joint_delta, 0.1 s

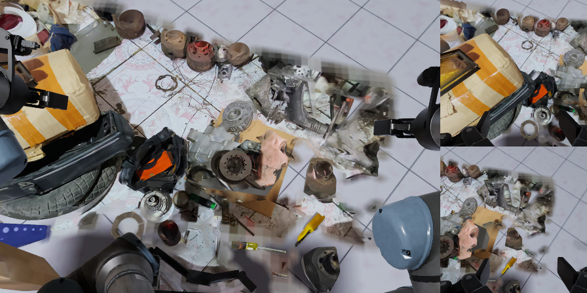R joints -71 -54 -113 -78 81 15, 373 -362 666, 44 -2 -90, 1 -100 3, 87. L joints -47 -54 -112 -83 73 43, 376 364 669, 45 2 -89, -4 -100 -4, 88. Camera 11 -25 1280, 43 3 -90, 8 -100 1

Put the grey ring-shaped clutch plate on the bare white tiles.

L367412420623640539500
